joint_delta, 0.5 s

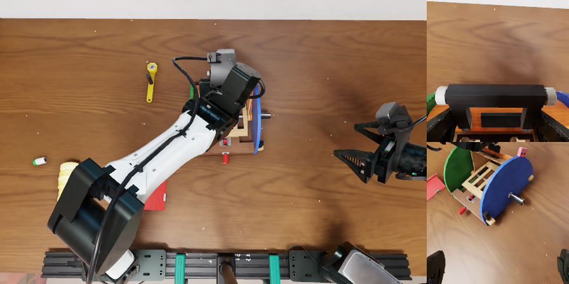R joints -32 75 62 -74 -58 -72, 254 -244 231, 49 69 -53, 71 -67 -21, 83. L joints -39 105 74 -16 -29 -29, 435 17 158, 78 1 -62, 4 -100 3, 56. Camera 63 34 786, 32 0 -95, 1 -100 0

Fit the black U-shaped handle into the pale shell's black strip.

R500500500500500500499 L496505484507488499489
